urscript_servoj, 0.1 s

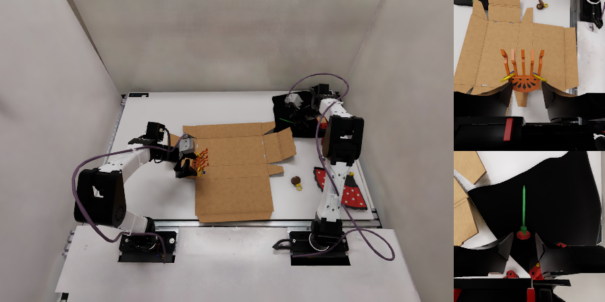R joints -6 134 107 -39 -26 -65, 535 -317 37, 41 39 -82, 86 -47 20, 49. L joints -7 83 49 -32 58 62, 267 140 124, 11 -87 -48, -99 -12 -1, 70. Camera -209 2 946, 54 2 -84, 1 -100 -2
servoj([-0.1073, 2.3405, 1.8621, -0.6803, -0.4564, -1.1351]) # right
rq_move(111) # right
servoj([-0.1216, 1.4444, 0.8483, -0.5503, 1.0161, 1.0783]) # left
rq_move(49) # left

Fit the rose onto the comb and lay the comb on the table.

servoj([-0.1084, 2.3675, 1.8755, -0.6803, -0.4595, -1.1243]) # right
rq_move(112) # right
rq_move(172) # left
